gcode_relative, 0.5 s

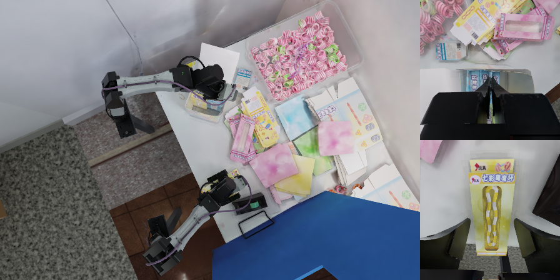R 349 -168 44, 45 9 -89, 18 -98 -1, 86. L 463 197 198, 56 -41 -72, -58 -81 1, 2. Camera 339 -25 1284, 2 6 -100, 94 -33 0

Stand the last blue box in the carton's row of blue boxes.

T1 G91 G1 X-0.7 Y-0.5 Z-1.3 A-0.1 B0.0 C0.0 S75.4
T2 G91 G1 X0.3 Y-0.8 Z-1.2 A-0.1 B-0.2 C0.2 S0.0
